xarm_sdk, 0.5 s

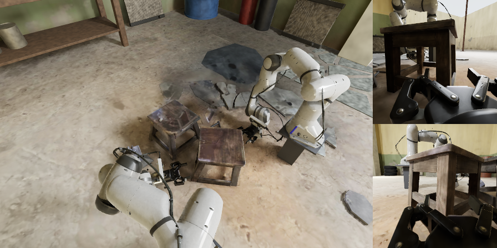R 249 -254 134, 3 99 15, 100 -3 0, 89. L 325 172 136, -51 -85 14, -86 52 1, 89. Camera -89 596 1214, 48 -47 -74, -69 -72 0
right.set_servo_cartesian([248.6, -254.3, 134.2, -1.0, -81.6, -90.7])
right.set_gripper_position(850)
left.set_servo_cartesian([324.8, 172.3, 136.2, 4.4, -82.2, 54.5])
left.set_gripper_position(850)

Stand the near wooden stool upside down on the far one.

right.set_servo_cartesian([250.6, -192.0, 139.2, -0.5, -83.1, -91.6])
left.set_servo_cartesian([291.4, 113.8, 140.6, 0.4, -83.0, 58.3])
left.set_gripper_position(849)
